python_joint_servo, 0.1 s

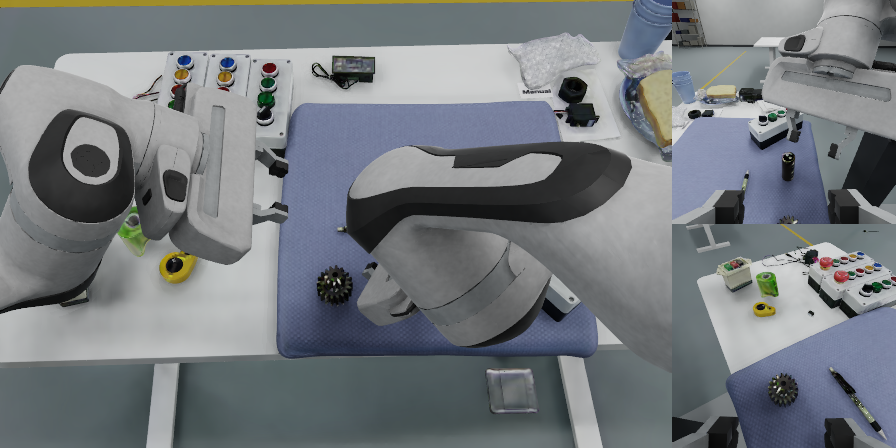R joints 17 1 25 -145 83 169 -53, 409 45 219, 28 49 -82, 86 -51 -1, 49. L joints 100 51 -95 -144 -8 135 142, 452 167 290, 0 -84 -54, -100 0 1, 47. Camera 37 116 901, 52 -2 -86, -3 -100 0
right.servo_j([0.289, 0.011, 0.431, -2.526, 1.444, 2.956, -0.922])
right.gripper.move(0.049)
left.servo_j([1.747, 0.897, -1.658, -2.507, -0.145, 2.362, 2.476])
left.gripper.move(0.047)

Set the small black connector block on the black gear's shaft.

finish()
